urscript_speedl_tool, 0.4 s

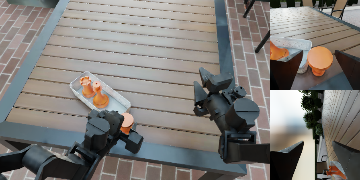R 199 527 396, -32 0 95, 0 100 0, 65. L -32 644 311, 46 43 78, 86 1 -51, 72. Camera 728, 0 83 55, 100 0 0

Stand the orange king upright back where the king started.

speedl(in_tool([0.000, 0.000, 0.000, 0.00, 0.00, 0.00]), a=5) # right
rq_move(62) # right
speedl(in_tool([0.049, -0.001, -0.039, 0.00, 0.00, 0.00]), a=5) # left
rq_move(41) # left
